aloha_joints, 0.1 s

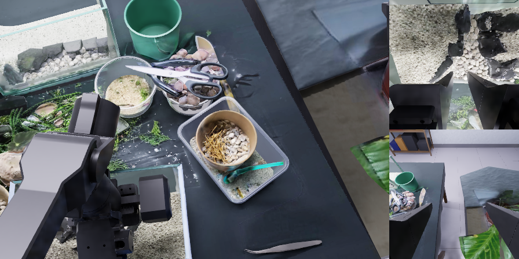R joints 1 70 73 -43 1 1, 355 -307 280, 77 0 -64, -1 -100 0, 86. L joints -27 104 72 -57 4 167, 288 153 50, -2 -6 -100, 24 97 -7, 22. Camera 90 96 718, 40 -15 -91, -35 -94 0
[-0.468, 1.817, 1.261, -1.002, 0.063, 2.919, 0.26, 0.018, 1.216, 1.274, -0.747, 0.017, 0.017, 1.00]

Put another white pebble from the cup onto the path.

[-0.471, 1.795, 1.295, -1.057, 0.063, 2.916, 0.25, 0.018, 1.216, 1.274, -0.747, 0.017, 0.017, 1.00]
